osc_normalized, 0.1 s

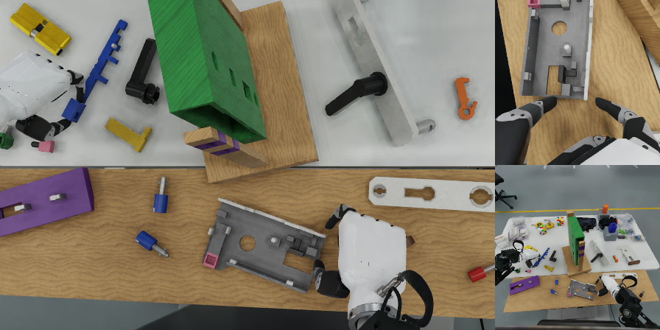R 274 -95 41, -2 52 -85, 98 -15 -12, 42, tips -3 104 205, -4 166 212, -13 120 143, -34 125 144, -52 130 146. L 422 298 17, -13 -12 -98, 92 -39 -8, 31, tips 11 109 206, 12 161 211, 20 119 144, 41 125 145, 59 131 146. Camera 317 -162 859, 6 22 -97, 12 -97 -21

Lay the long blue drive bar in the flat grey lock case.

[-0.005, 0.014, -0.023, 0.000, 0.000, 0.000, 0.22, 0.000, 0.000, 0.000, 0.000, 0.000, 0.000, 0.000, 0.000, 0.000, 0.000, 0.000, 0.000, 0.000, 0.000, 0.000, 0.000, 0.000, 0.000, 0.000, 0.000, 0.000, 1.00, 0.000, 0.000, 0.000, 0.000, 0.000, 0.000, 0.000, 0.000, 0.000, 0.000, 0.000, 0.000, 0.000, 0.000, 0.000]
